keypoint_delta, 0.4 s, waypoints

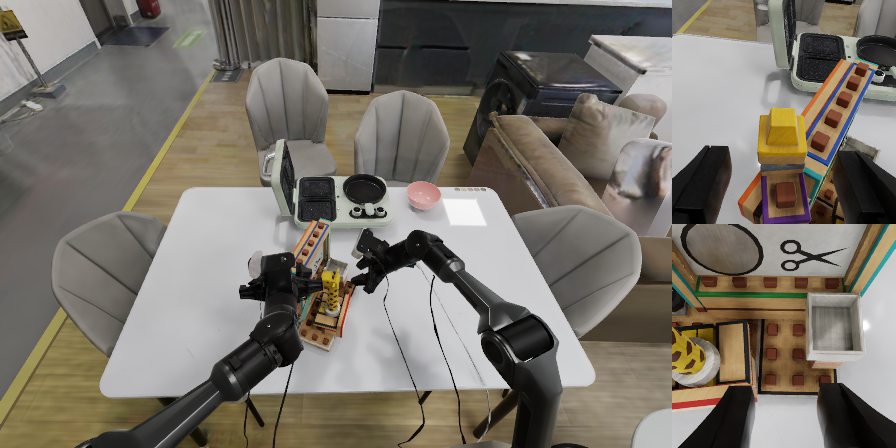R 78 711 500, -58 79 20, 35 2 94, 32. L -98 573 405, -12 44 89, 99 -1 14, 53. Camera 875, 2 73 69, 100 -2 0

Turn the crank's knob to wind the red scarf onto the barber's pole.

R496525442486482521472482487 L500500500504500501496500499
